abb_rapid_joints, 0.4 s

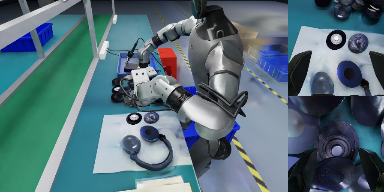R joints -44 -66 60 34 -16 -38 49, 205 -274 23, -8 17 -98, 86 51 2, 55. L joints -41 68 -26 -32 -44 50 -42, 235 67 168, 15 -70 -70, -98 -21 1, 80. Camera 227 576 555, -2 -81 -58, -100 1 1
T_ROB_R: MoveAbsJ [-43.7,-65.8,59.6,34.1,-16.2,-37.6,49.4], vmax, fine, tool0;
T_ROB_R: g_MoveTo 55.1;
T_ROB_L: MoveAbsJ [-40.9,68.3,-25.8,-32.4,-44.4,49.8,-41.9], vmax, fine, tool0;
T_ROB_L: g_MoveTo 80.5;

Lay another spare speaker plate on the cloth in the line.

T_ROB_R: MoveAbsJ [-44.3,-63.7,60.2,38.2,-17.2,-39.4,48.8], vmax, fine, tool0;
T_ROB_R: g_MoveTo 48.1;
T_ROB_L: g_MoveTo 81.8;
